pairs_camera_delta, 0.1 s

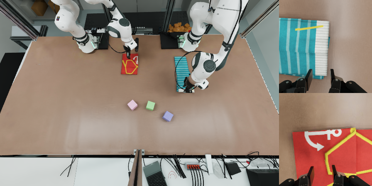R -99 -356 1043, 1 32 95, -1 95 -32, 40. L 387 -38 921, 1 32 95, 2 95 -33, 40. Camera 937, -2 -33 -94

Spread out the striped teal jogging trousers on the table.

R: position x=+7 y=+8 z=-7 rotation rx=-0.5 ry=+0.5 rz=+1.3 grip=+1 | L: position x=+0 y=+0 z=+0 grip=+1
